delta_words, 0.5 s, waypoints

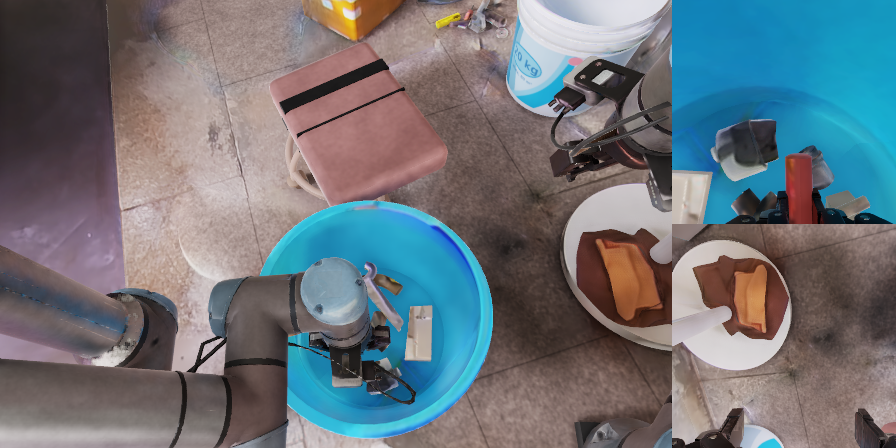R 296 524 338, 14 94 30, -98 16 -6, 87. L -60 807 172, 0 100 -1, -100 0 -2, 20. Camera 874, -10 88 46, 99 11 0

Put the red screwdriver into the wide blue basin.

L down 17 close 20
